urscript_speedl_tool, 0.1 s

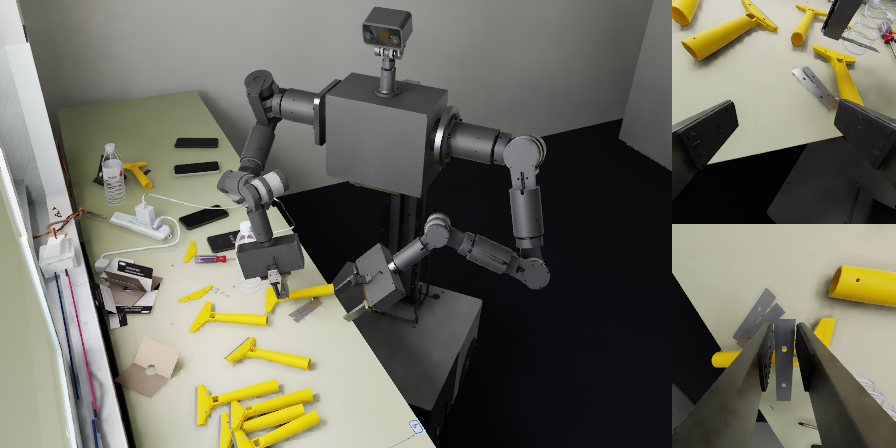R -141 1187 1418, 21 98 -3, -98 21 -3, 18. L 25 1187 1377, -73 68 -4, -21 -18 96, 86. Base. Camera 1258, 0 56 83, 100 0 0

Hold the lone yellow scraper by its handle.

speedl(in_tool([0.000, 0.000, 0.000, 0.00, 0.00, 0.00]), a=5) # right
rq_move(215) # right
speedl(in_tool([-0.005, 0.056, 0.025, -0.06, -0.05, 0.02]), a=5) # left
rq_move(2) # left
set_base([0.000, 0.000, 0.00])
